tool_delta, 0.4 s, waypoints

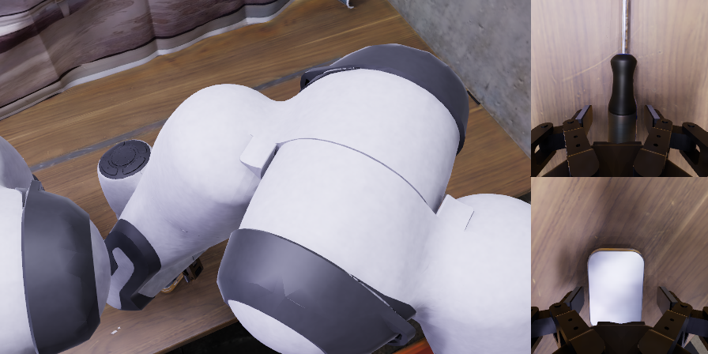R -172 871 378, 3 100 -1, 84 -3 -54, 81. L -389 868 385, 1 100 -3, -42 3 91, 58. Camera 897, 0 84 55, 100 0 0

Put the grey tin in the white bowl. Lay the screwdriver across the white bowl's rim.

R503492513503499500456 L501508507496500501455
